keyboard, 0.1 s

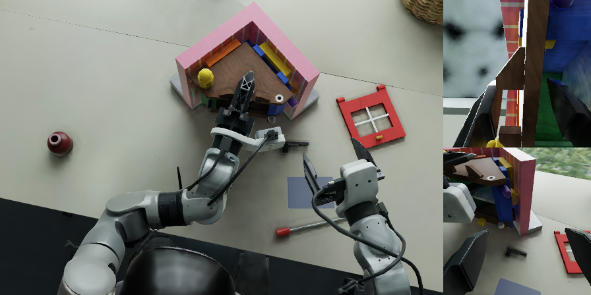R 180 766 194, -28 28 92, 96 -1 29, 79. L 50 759 314, 33 -2 94, 1 100 2, 44. Camera 936, 0 97 25, 100 0 0

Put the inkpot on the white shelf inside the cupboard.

L> a2 s9
